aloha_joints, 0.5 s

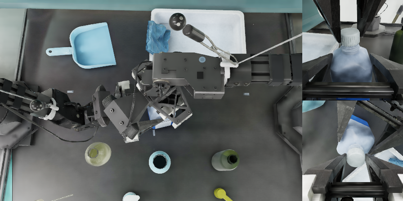R joints 0 20 -15 1 86 -41, 5 -9 180, -1 -1 -100, 77 63 -2, 30. L joints -7 16 49 -20 -65 9, 4 -4 135, 19 -98 -3, -98 -19 -1, 62. Camera -160 5 803, 26 1 -97, 2 -100 -1
[-0.122, 0.283, 0.855, -0.357, -1.131, 0.161, 0.96, -0.005, 0.354, -0.270, 0.023, 1.502, -0.707, 0.46]

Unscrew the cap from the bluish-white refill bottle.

[-0.129, 0.285, 0.868, -0.358, -1.114, 0.153, 0.79, 0.000, 0.347, -0.295, 0.016, 1.530, -0.891, 0.23]
